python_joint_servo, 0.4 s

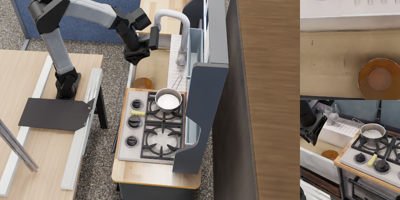R joints 33 86 48 -30 6 33, 242 164 26, 37 12 -92, 1 -99 -13, 24. Camera 386 -743 1009, -5 59 -81, 100 9 0
arm.servo_j([0.573, 1.507, 0.845, -0.519, 0.101, 0.569])
arm.gripper.move(0.024)

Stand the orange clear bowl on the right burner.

arm.servo_j([0.578, 1.525, 0.820, -0.513, 0.092, 0.581])
